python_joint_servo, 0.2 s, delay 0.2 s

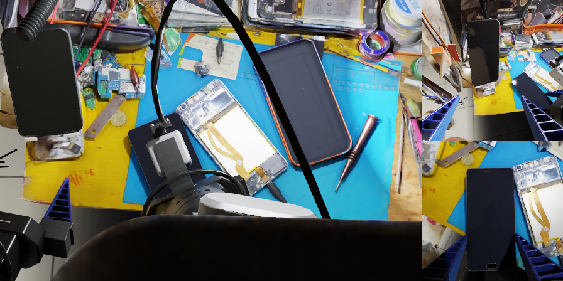R joints -32 -18 73 -97 -5 71 -30, 254 38 22, 39 22 -90, 43 -90 -4, 76. L joints 48 20 -11 -143 14 30 92, 248 212 184, 80 -16 -58, -17 -99 4, 98. Camera 131 -1 952, 21 0 -98, 2 -100 0
right.servo_j([-0.554, -0.309, 1.274, -1.694, -0.090, 1.238, -0.521])
right.gripper.move(0.076)
left.servo_j([0.840, 0.341, -0.196, -2.489, 0.237, 0.529, 1.613])
left.gripper.move(0.098)

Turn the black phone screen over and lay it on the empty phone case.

right.servo_j([-0.433, -0.575, 1.169, -2.034, -0.111, 1.040, -0.439])
right.gripper.move(0.062)
left.servo_j([0.761, 0.498, -0.173, -2.587, 0.524, 0.637, 1.482])
left.gripper.move(0.096)
